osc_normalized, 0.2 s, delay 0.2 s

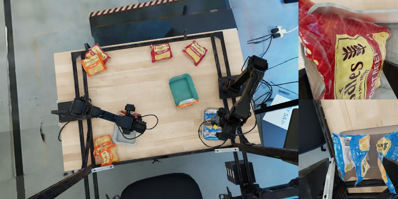R -231 -302 164, -23 24 -94, 91 -28 -30, 79. L -90 178 36, 24 -4 -97, -93 29 -24, 79. Camera -209 74 1448, 15 -2 -99, -15 -99 0

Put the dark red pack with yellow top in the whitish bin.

[0.000, 0.000, 0.000, 0.000, 0.000, 0.000, -1.00, 0.020, -0.009, 0.014, -0.029, -0.091, -0.004, -0.83]
